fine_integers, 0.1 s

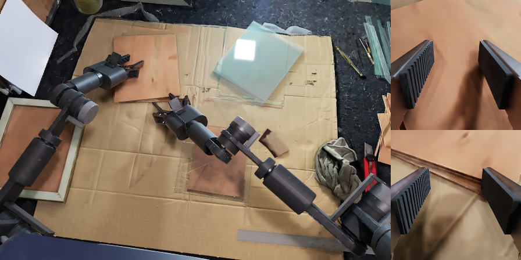R 588 126 24, 64 55 -53, 65 -76 0, 49. L 716 244 29, 77 -27 -57, -33 -94 0, 42. Camera 49 -49 975, 43 6 -90, 14 -99 0
58792,12553,2425,-23319,-8607,-12946,4884,71614,24414,2911,26173,-4501,13608,4214

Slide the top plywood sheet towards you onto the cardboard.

58697,12427,2240,-23397,-8616,-12839,4792,71910,23340,2936,26100,-4505,13549,4386
